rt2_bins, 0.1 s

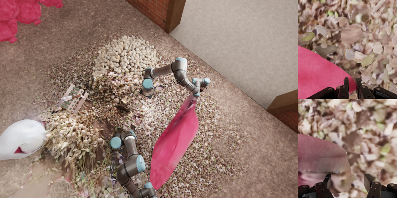R -572 -622 32, 0 25 -97, 0 -97 -25, 64. L -570 657 109, 0 13 -99, 1 99 13, 16. Camera -276 161 1927, 12 -23 -97, -89 -46 0

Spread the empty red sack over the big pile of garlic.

0 128 128 127 128 127 128 173 128 128 128 128 128 128 255
